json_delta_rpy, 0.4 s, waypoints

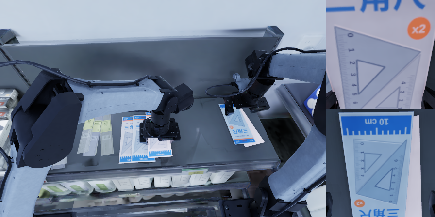R 329 -351 55, 12 -1 -99, 4 -100 2, 98. L 238 -40 30, 1 2 -100, 1 -100 -2, 81. Camera -58 -19 588, 62 -6 -79, -7 -100 2

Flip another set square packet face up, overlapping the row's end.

{"right": {"grip": 1.00}, "left": {"position": {"x": -5.7, "y": 15.4, "z": -9.4}, "rotation": {"roll": 4.1, "pitch": 1.1, "yaw": -0.4}, "grip": 0.77}}
